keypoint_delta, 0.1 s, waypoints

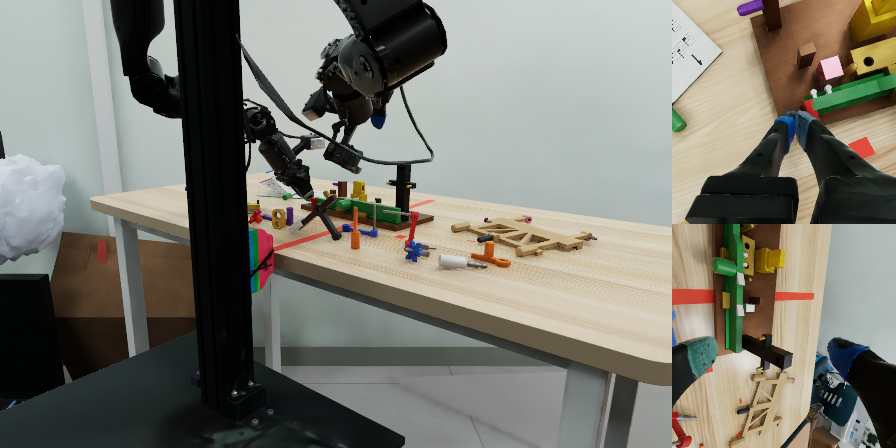R 57 79 868, 24 66 71, 40 -74 54, 95. L -58 202 1020, 50 81 31, 47 5 -88, 0. Camera 230, 0 25 97, 100 0 0

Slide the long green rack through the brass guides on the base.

R500500500499499501501499500 L508500492500500497500500497
